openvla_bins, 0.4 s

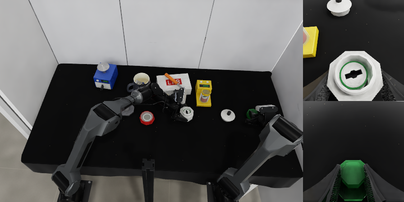R 494 56 1103, -8 -42 91, 99 -9 5, 30. L 162 60 1085, 75 48 45, -17 80 -57, 62. Camera 961, 0 -58 -81

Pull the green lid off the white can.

129 130 122 127 128 128 114 127 135 139 128 128 128 130
